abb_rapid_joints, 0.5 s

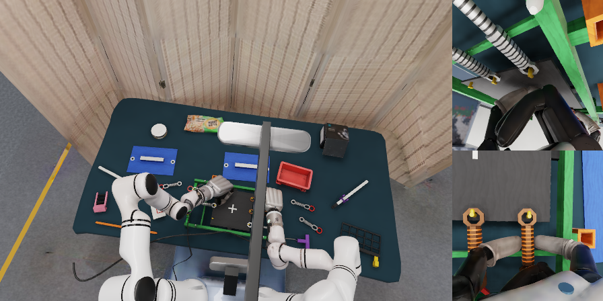R joints 39 -109 22 -100 -33 79 -59, 393 -99 56, 15 34 -93, 99 -4 14, 13, tips 14 97 113, 4 114 148, -8 77 94, -25 82 78, -43 75 77. L joints -82 -84 11 -92 38 41 16, 373 43 59, -44 -42 -79, 80 -58 -14, 0, tips 14 98 105, 43 104 136, 34 76 79, 51 74 70, 61 80 51. Camera 14 26 1205, 46 3 -89, 10 -99 2
T_ROB_R: MoveAbsJ [39.4,-109.2,22.4,-100.3,-32.5,79.2,-58.8], vmax, fine, tool0;
T_ROB_R: g_MoveTo 13.0;
T_ROB_R: Set_thumb [14.3,96.6,113.0];
T_ROB_R: Set_index [4.5,114.0,148.0];
T_ROB_R: Set_middle [-8.0,77.5,94.0];
T_ROB_R: Set_ring [-24.7,81.7,77.5];
T_ROB_R: Set_little [-43.1,75.4,77.0];
T_ROB_L: MoveAbsJ [-81.6,-83.7,10.7,-92.5,37.9,40.7,15.6], vmax, fine, tool0;
T_ROB_L: g_MoveTo 0.3;
T_ROB_L: Set_thumb [13.5,98.1,104.8];
T_ROB_L: Set_index [42.7,104.3,135.9];
T_ROB_L: Set_middle [34.2,75.7,78.8];
T_ROB_L: Set_ring [51.0,74.5,69.9];
T_ROB_L: Set_little [60.8,80.4,51.2];

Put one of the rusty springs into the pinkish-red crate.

T_ROB_R: MoveAbsJ [39.9,-108.1,23.6,-103.6,-31.0,80.8,-60.8], vmax, fine, tool0;
T_ROB_R: g_MoveTo 0.0;
T_ROB_R: Set_thumb [14.3,96.6,113.1];
T_ROB_L: g_MoveTo 0.0;
T_ROB_L: Set_thumb [13.8,98.0,105.7];
T_ROB_L: Set_index [42.7,104.0,135.8];
